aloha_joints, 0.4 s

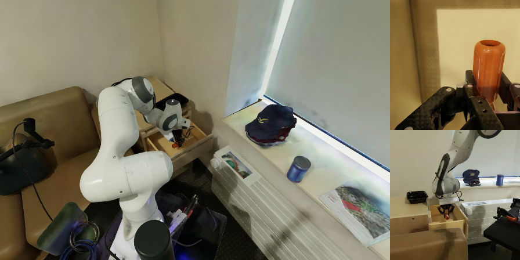R joints 42 68 -25 -95 47 153 17, 588 165 -124, 1 -3 -100, 50 86 -2, 30. Camera -252 -319 938, 66 29 -70, 40 -92 0
[0.739, 1.181, -0.429, -1.663, 0.827, 2.670, 0.296, 0.34]

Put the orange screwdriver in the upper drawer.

[0.704, 1.257, -0.410, -1.560, 0.833, 2.670, 0.296, 0.00]
